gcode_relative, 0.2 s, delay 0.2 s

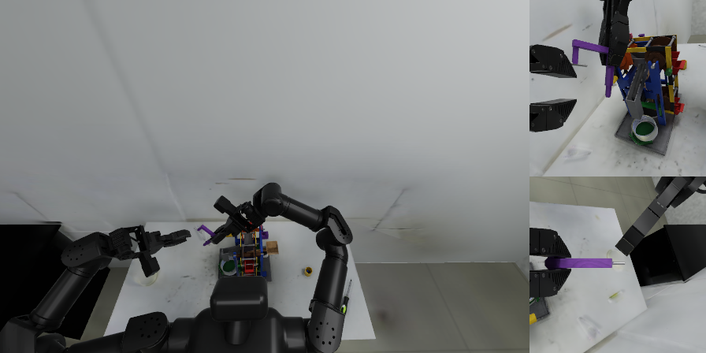R 358 130 340, -5 67 -74, 95 -21 -25, 16. L 356 243 365, 51 -57 -64, -15 67 -72, 32. Camera -91 -56 1232, 67 -3 -74, -2 -100 2

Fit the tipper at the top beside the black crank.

T1 G91 G1 X1.5 Y-10.7 Z11.6 A-3.3 B-2.4 C7.0 S0.0
T2 G91 G1 X5.9 Y-9.8 Z-9.1 A-3.1 B7.0 C2.6 S31.9
